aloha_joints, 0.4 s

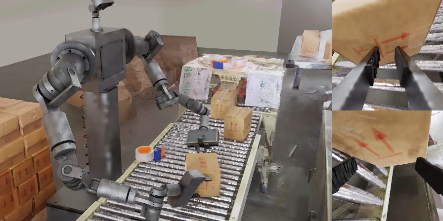R joints 127 -44 -121 -51 118 57 -157, 625 -347 70, 38 85 -37, 47 17 87, 88. L joints 44 98 -53 -45 -53 45 58, 552 -100 78, 16 -84 -51, -98 -8 -19, 21. Camera 937 -1678 925, -32 88 -34, 94 34 0
[0.766, 1.718, -0.925, -0.787, -0.932, 0.786, 1.007, 0.22, 2.215, -0.764, -2.120, -0.884, 2.061, 0.989, -2.735, 0.92]

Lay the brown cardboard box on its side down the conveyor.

[0.803, 1.668, -0.927, -0.922, -0.895, 0.846, 0.941, 1.00, 2.209, -0.722, -2.106, -0.920, 2.067, 1.010, -2.708, 1.00]
